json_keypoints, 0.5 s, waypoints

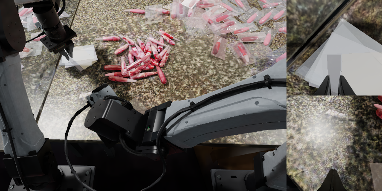R 154 126 63, 56 52 -65, 68 -73 0, 0. L 416 308 28, 1 -3 -100, 71 -70 3, 12. Camera -86 13 546, 54 3 -84, 3 -100 -2
{"right": {"points": [87.0, 63.6, 141.4, 146.8, 132.9, 63.1, 160.5, 118.3, 63.2]}, "left": {"points": [415.3, 312.3, 148.0, 427.8, 297.0, 28.6, 405.1, 319.3, 27.6]}}

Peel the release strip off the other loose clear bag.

{"right": {"points": [87.0, 63.5, 141.4, 146.9, 132.9, 63.2, 160.5, 118.3, 63.3]}, "left": {"points": [413.9, 306.2, 180.2, 422.5, 294.4, 60.1, 400.9, 315.6, 60.3]}}
